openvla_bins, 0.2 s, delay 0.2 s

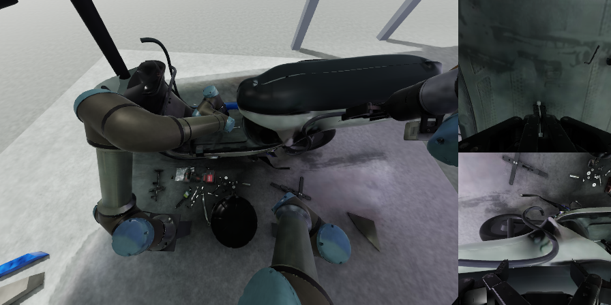R 422 -116 425, 4 -2 100, -100 0 4, 88. L 9 -184 924, 36 42 83, -4 -89 46, 3. Camera 1120, -1 -46 -89

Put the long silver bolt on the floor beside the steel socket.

142 150 153 124 121 153 152 115 128 106 127 127 131 1
